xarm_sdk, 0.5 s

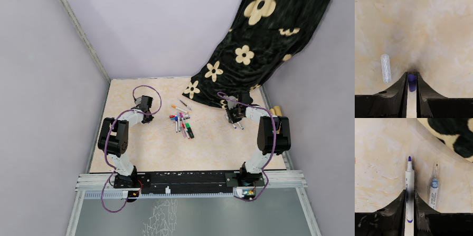R 360 -288 20, 41 23 -88, 46 -89 -2, 12. L 383 254 18, 50 22 -84, 43 -90 2, 13. Camera -159 27 963, 50 2 -87, -1 -100 -3
right.set_servo_cartesian([360.3, -287.9, 20.2, -178.9, -27.9, 26.7])
right.set_gripper_position(108)
left.set_servo_cartesian([383.2, 253.7, 17.7, 178.4, -33.2, 26.2])
left.set_gripper_position(112)

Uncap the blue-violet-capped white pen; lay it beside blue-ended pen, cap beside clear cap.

right.set_servo_cartesian([353.1, -296.4, 6.7, -179.2, -26.1, 25.0])
right.set_gripper_position(0)
left.set_servo_cartesian([373.6, 257.6, 6.0, 180.1, -31.2, 25.3])
left.set_gripper_position(0)
